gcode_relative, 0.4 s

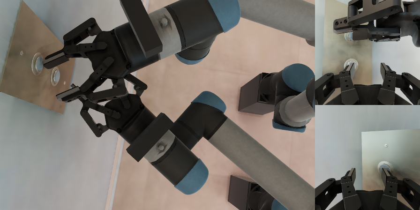R 660 16 1106, 83 56 0, 56 -83 0, 50. L 637 -5 1031, 79 -53 30, -56 -83 0, 50. Camera 491 99 1517, 3 -16 -99, -99 -16 0

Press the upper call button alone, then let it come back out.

T1 G91 G1 X5.0 Y0.7 Z-0.3 A0.0 B0.0 C0.0 S50.0
T2 G91 G1 X9.2 Y-5.7 Z3.0 A0.0 B0.0 C0.0 S50.0
